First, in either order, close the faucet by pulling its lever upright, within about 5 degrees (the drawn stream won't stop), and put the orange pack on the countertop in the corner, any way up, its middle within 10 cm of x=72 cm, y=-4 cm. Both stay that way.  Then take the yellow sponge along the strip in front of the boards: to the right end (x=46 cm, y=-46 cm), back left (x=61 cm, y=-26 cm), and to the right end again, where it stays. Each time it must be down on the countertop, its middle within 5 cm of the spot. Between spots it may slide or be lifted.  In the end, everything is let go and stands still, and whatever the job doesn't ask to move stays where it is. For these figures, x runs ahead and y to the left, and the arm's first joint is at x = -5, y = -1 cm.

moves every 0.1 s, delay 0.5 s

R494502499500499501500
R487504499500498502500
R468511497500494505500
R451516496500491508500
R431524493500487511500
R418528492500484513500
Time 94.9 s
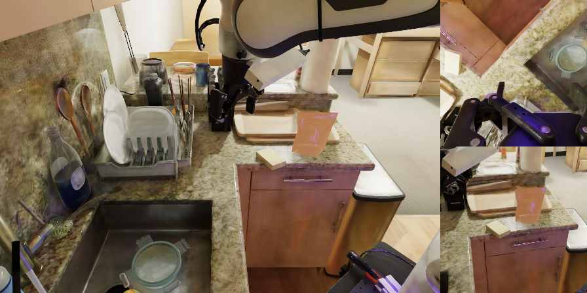C533 R509573393499598517427511432089e607509311

R411531492499482514460
R408532492499482514460
R406530494499481514460
R404527495499481515461
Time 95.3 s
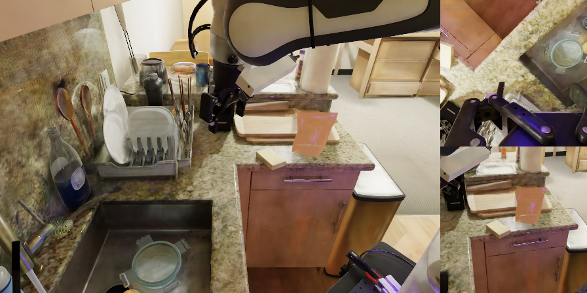C533 R501576393494598519430509429089e605509313

R402526495499481515470
R401526495499481515479
R399526495499481516489
R398526495499481516500
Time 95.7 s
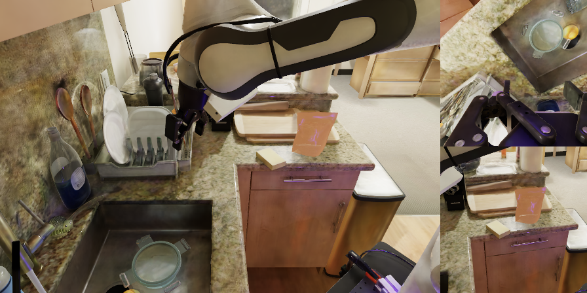C533 R477586390478596518442502418071e596509321

R398526496499481516500
R397526496499481516500
R399526497499482516500
R400525497499483516500
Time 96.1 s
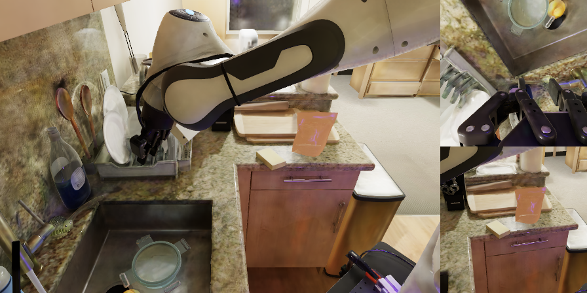C533 R451595387461591513458495409037e583513332

R404525496499486516500
R407525496500488516500
R415524495500490515500
R421523495501492515500
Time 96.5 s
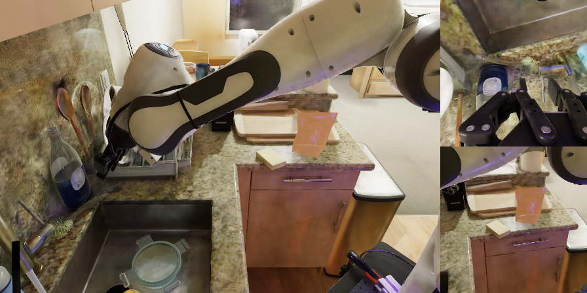C533 R425604384447585505477491403036e567523344

R437517498501495512500
R450512501501498510500
R466503504502499507500
R478496506502499506500
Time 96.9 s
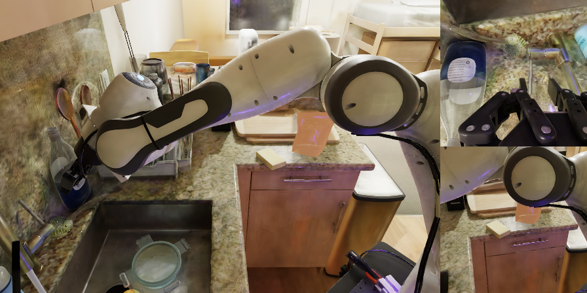C533 R404612381438578497490489401036e553536353

R486492506503499504500
R490492506503499503500
R492493504503499503500
R493494503502499502500
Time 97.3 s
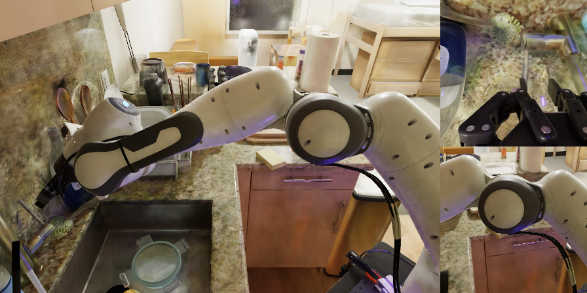C533 R386621378430571492497486401036e542553356

R493495503502499502500
R493495503502499502500
R493496503502499502500
R493496502502499502500
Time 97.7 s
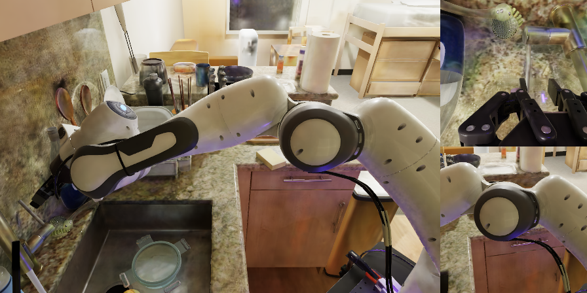C533 R383621379428569492497487401036e540557356

R493496502502499502500
R494496502502499502500
R494496503502499502500
R494495503503499502500
R494495503503499502500
R494495503503499502500
R494495503502499502500
R494496503502499502500
R494496502
R495498502
R495498501
R495498501
R495497501
R495497502
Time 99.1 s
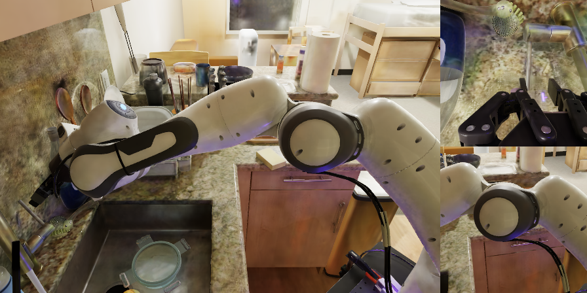C533 R382620379428569493498487401036e540557356

R495497502
R495497502
R496498501
R496498501
R491501501502499502500
R485504501502500504500
R477509500502500506500
R470514501502500508500
R466517501502500510500
R463518502502501511500
R466515504501501510500
R469511505501501509500
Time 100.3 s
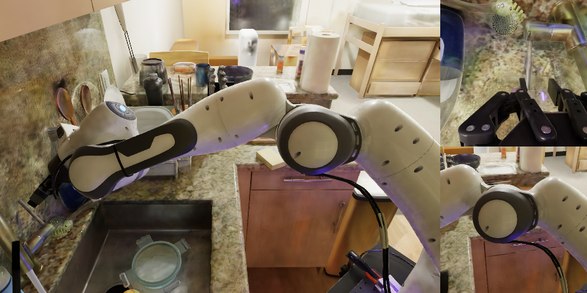C533 R381621379427568493498487401036e539560355

R477504506501501507500
R484499507502501505500
R490496506502500503464
R494494504502500502464
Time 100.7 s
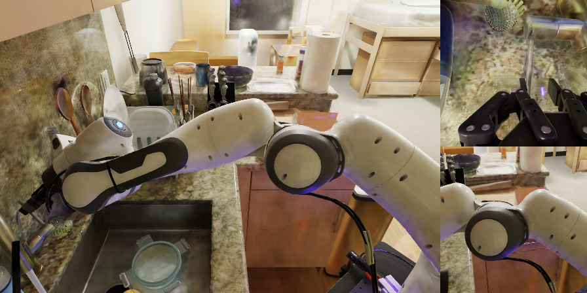C533 R374626377423563493499488401036e534570354

R496494503501499502468
R497495502501499501477
R497496499501499501486
R496496497501499501490
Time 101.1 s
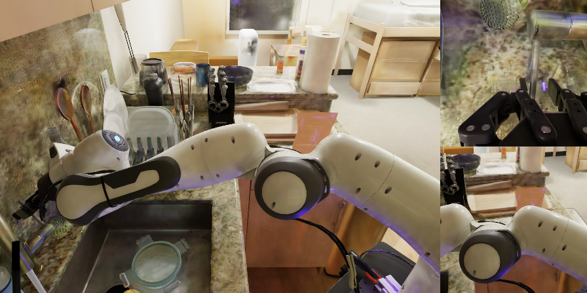C533 R369630378419559494498487401034e531580351

R496496498501499501490
R496496497501499501490
R496496497
R496496497
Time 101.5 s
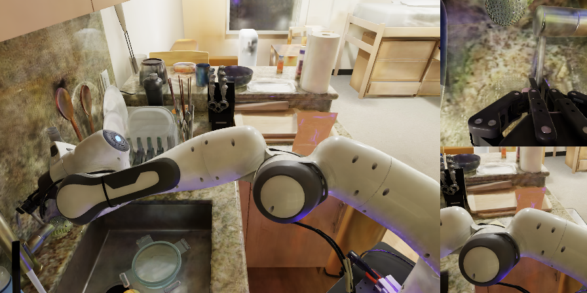C533 R368629379419558495497488401010e530582351

R497496498
R497496498
R499495497501499502490
R502493496502499503490
R507492495503498506490
R512490494504498508490
R519488493504498508490
R524487492505497507490
R528488491506497507490
R531488491506497506490
R527490491504497503490
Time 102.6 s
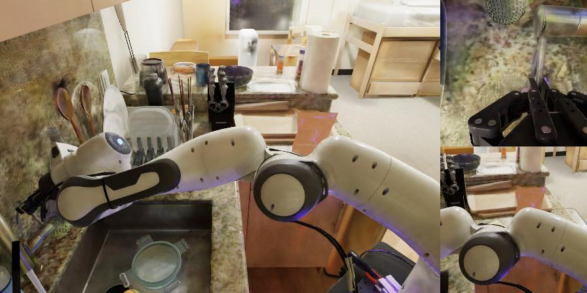C533 R368629379417555496498489401010e531582352

R527492491504497502490
R525493492504497502490
R524493492504497502490
R521494492503497501490
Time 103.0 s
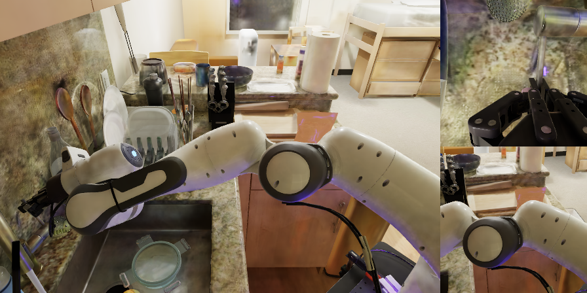C533 R371627379411546498499493400010e533578357

R521495493503497501490
R521495493503498501490
R520495493503498501490
R518495493503498500490
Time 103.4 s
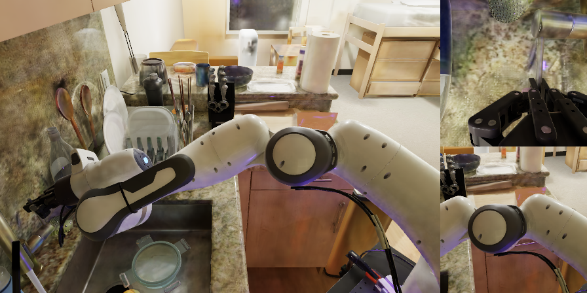C533 R375626378409541499499496400010e537575361

R517495493503498500490
R515495494503498499490
R514495494503497499490
R513495494502497499490
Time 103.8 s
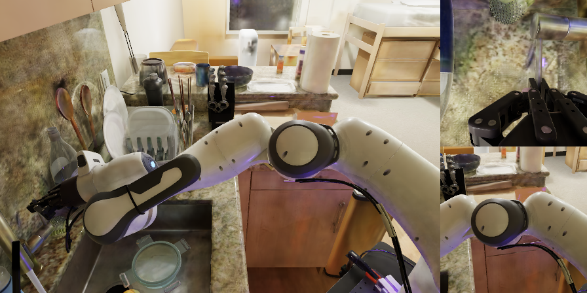C533 R377626377407538499500497400010e538574364

R513495494502497499490
R512495494502498499490
R511495495502498499490
R511495495502498499490
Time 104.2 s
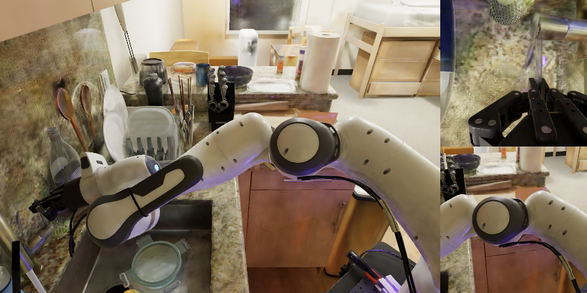C533 R379626377407536500499498400010e539574365

R511495495502498498490
R506498497502498498526
R500500500502498498526
R506498500502498498525
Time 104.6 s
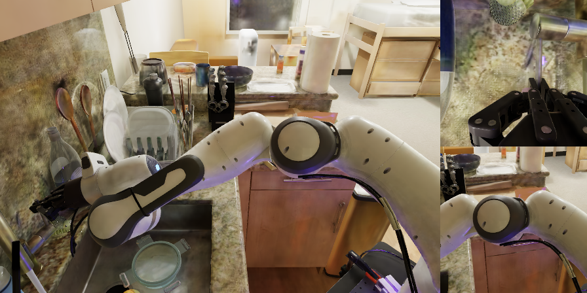C533 R379626377407536500500498400010e539574366

R512495500502498498516
R530488502502498498507
R547482503502498497500
R568477508501498494500
R582475511501498491500
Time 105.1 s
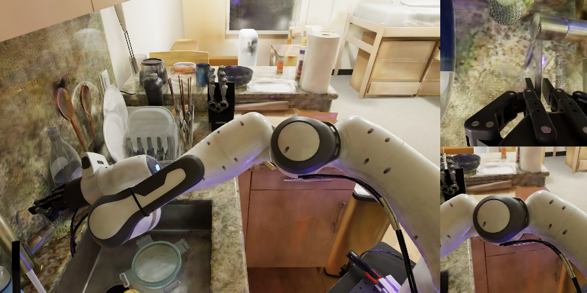C533 R379626377407536500500498400024e540573366

R595476519501499485500
R603479525500500480500
R608484529500501476520
R611488531499502473520
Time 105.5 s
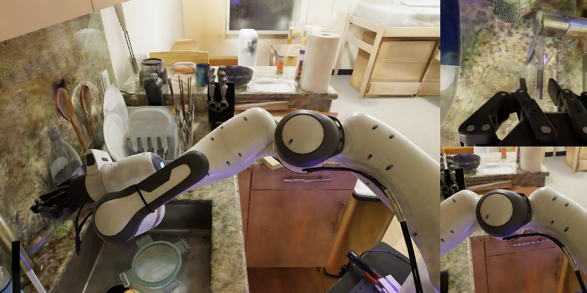C533 R383623379406535500499499400036e543569369

R612491532499503472517
R612493532499504472508
R611495532499504472500
R609497532499505472500
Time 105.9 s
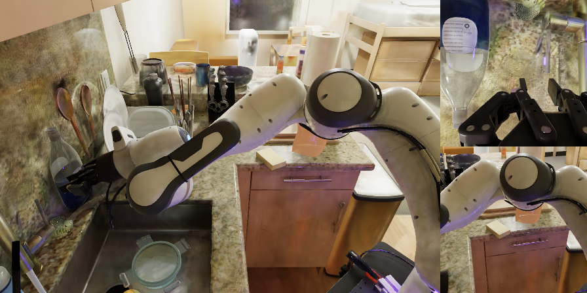C533 R402612387409541500500499400038e559552375

R607498532499506472500
R604499533499506473500
R602501533500506474500
R600503534500505475500
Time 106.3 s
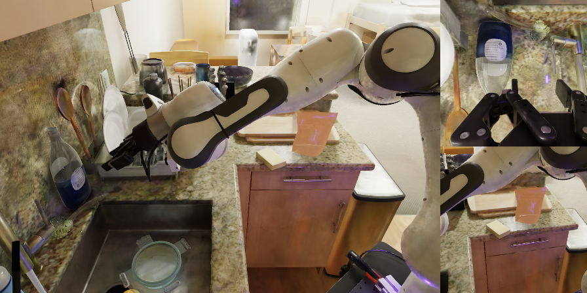C533 R427604400419558500499498400057e581534374

R599506535500504476500
R597507535499504477500
R595507536499504478500
R593505537499504479500
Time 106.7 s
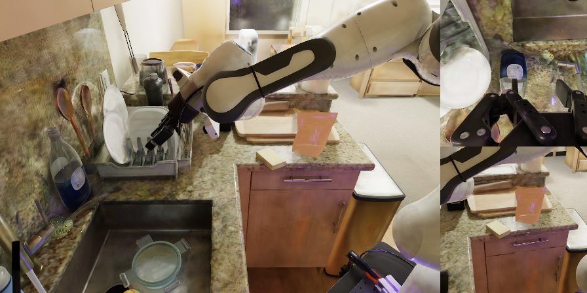C533 R454597413433574501495497400057e600522366

R591504539499503480500
R591503541499503480500
R590504541499503481500
R590504541498503482500
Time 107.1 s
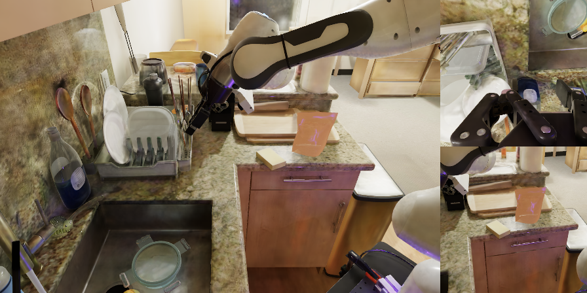C533 R477594424447584503492499400057e609517358

R589506542498503483500
R589507543498503484500
R589508543498503484500
R588507542498503485500
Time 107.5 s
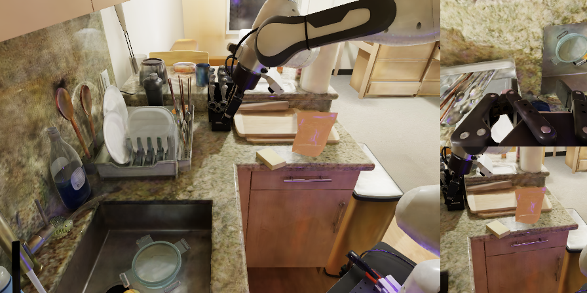C533 R506592439462592504487499401057e616516353

R586506541497502485500
R583505540497502486500
R581504540496502487500
R580504541496502488500
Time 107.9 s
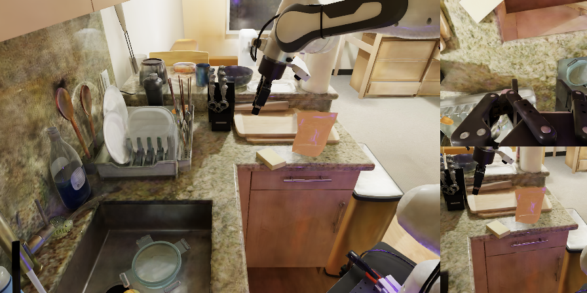C533 R531592453474596504484500401057e619517354

R578508542496501490500
R577511543496501492500
R568515540496500494500
R559517537496500496500
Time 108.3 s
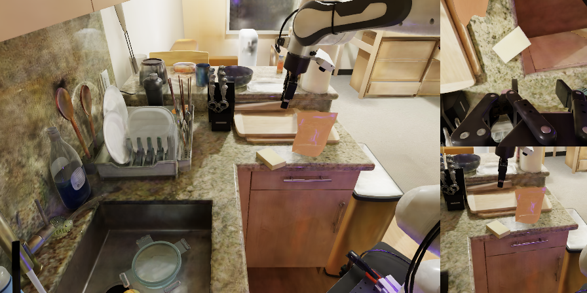C533 R558594468487599504480501402057e621519358

R541515528496500498500
R527512520496499499500
R513506510497499499500
R506502503498499498500
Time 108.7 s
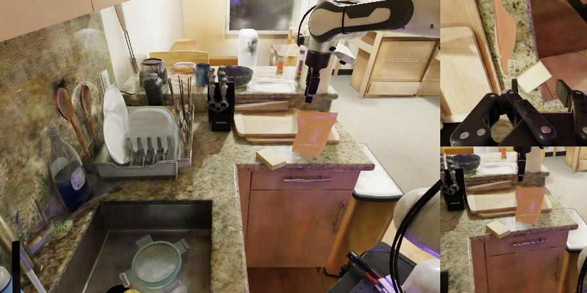C533 R582595481497600504478503403057e624524365

R503499499498499498500
R502498497498499497500
R503498496498499497500
R504499496498499497500
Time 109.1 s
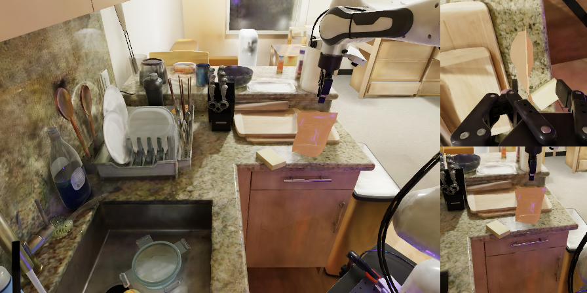C533 R596600490498600502477501403057e627530372

R504500496498499497500
R505500496498499497500
R504500496498499497500
R504500496498499497500
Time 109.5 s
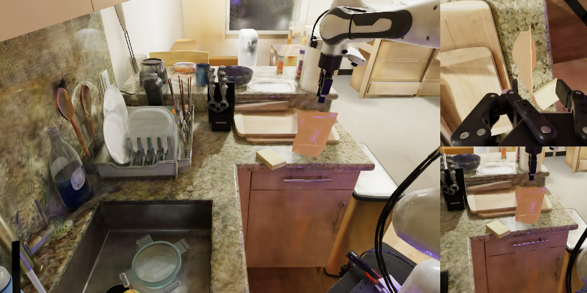C533 R596600492497600502477501403057e628532374

R504500496498499498500
R504500496498499498500
R505500496498499498500
R504501495498499498500
R504501495498499498500
R504501495498500498500
R504501495498500498500
R504501495498500498500
R504500495498500498500
R504500495498499498500
R503500496498499498500
R502500496
R502499496
R502499497
R503499497
R503499497
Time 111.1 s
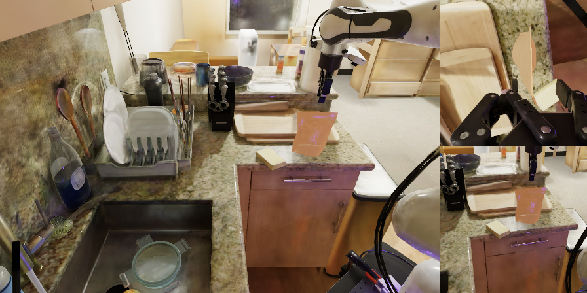C533 R596600492498600502477501403057e627532374

R503506498498498498500
R503513499498496498500
R504527501499494498500
R504538502499493498500
R503540503500493499500
R501540502500495499500
R501535501501496499500
R500529500501497499500
R501523500
R501519499
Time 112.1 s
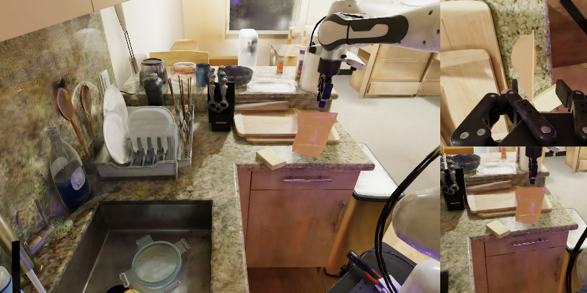C533 R597607492499600500482500402057e628533376

R501514499
R501513499
R501512499
R501513499
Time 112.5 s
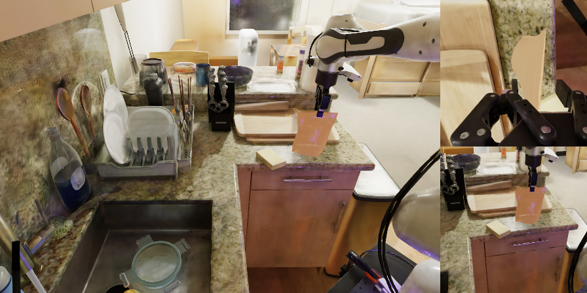C533 R597616493498600499485499401057e630536378

R501514499
R501513499
R501510499501500498460
R501507499501500498460
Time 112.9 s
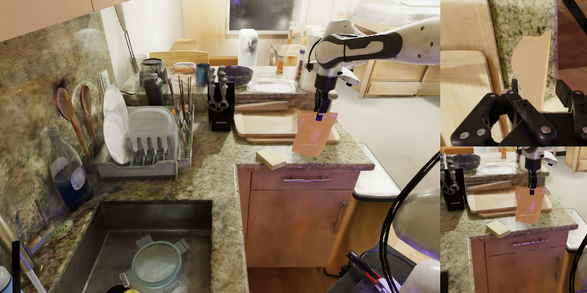C533 R597620493498600499485499401057e630537378

R500505499501500498460
R500504499502500498460
R501504499502500499466
R501504499501500499475
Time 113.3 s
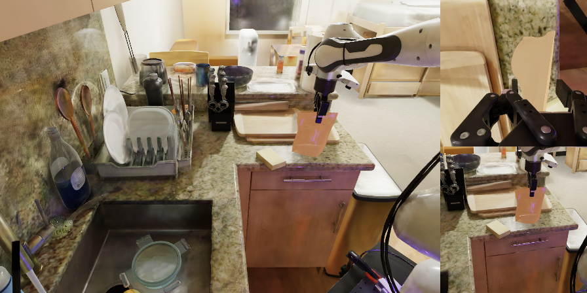C533 R597623493498600499486499401055e630537379

R502504498501500498484
R501503498501500498487
R501503498501500498489
R501503498501500499489
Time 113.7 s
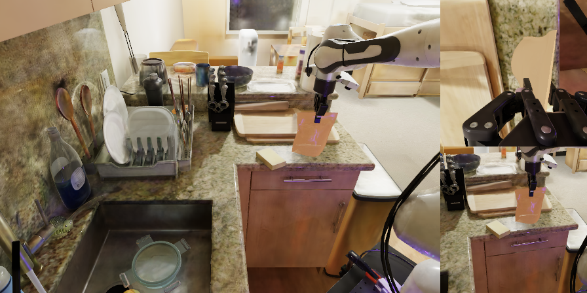C533 R597623493499600499486499401020e630538379

R501503498501500499489
R501503498
R501503498
R501503498
